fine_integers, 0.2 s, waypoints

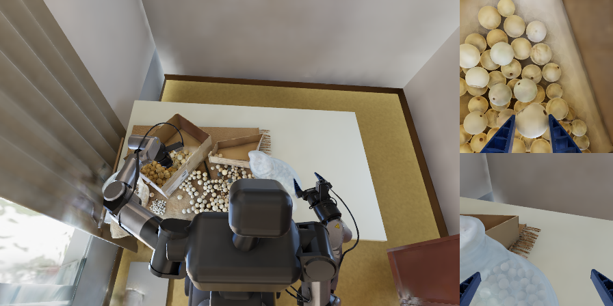R 334 -305 236, 92 29 -28, 31 -95 2, 101. L 452 360 120, 16 -19 -97, -84 -54 -4, 28. Camera -102 42 1315, 46 0 -89, 2 -100 1
33409,-30498,23641,-23552,-3859,-17684,10100,45177,35971,11963,26608,-14566,3582,2845

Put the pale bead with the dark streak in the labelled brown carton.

33409,-30499,23641,-23552,-3859,-17684,10100,43756,38090,7280,27236,-13342,3269,2176
